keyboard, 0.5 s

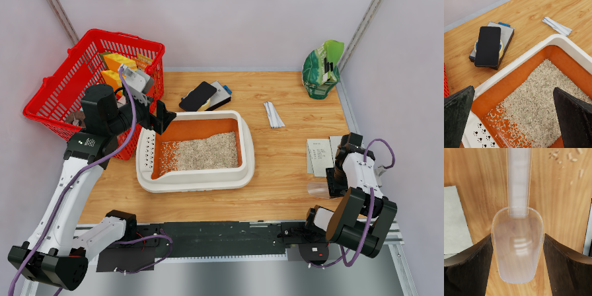R 410 893 333, 34 94 -6, -7 -4 -100, 59. L -158 610 470, 59 27 76, 79 -3 -61, 88. Camera 934, 2 87 49, 100 -2 0

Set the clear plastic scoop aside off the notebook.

R> f10 s1 x41
